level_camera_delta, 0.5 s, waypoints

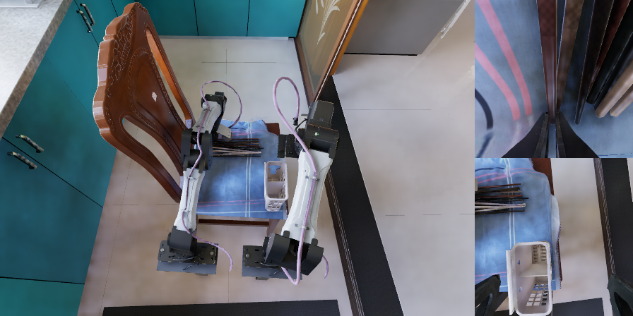R 189 659 411, 4 89 46, 100 0 -8, 90. L -136 947 652, -27 96 0, -4 -1 -100, 5. Camera 970, 0 87 50, 100 0 0

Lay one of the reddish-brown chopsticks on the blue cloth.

R500500500 L493454449500500501495
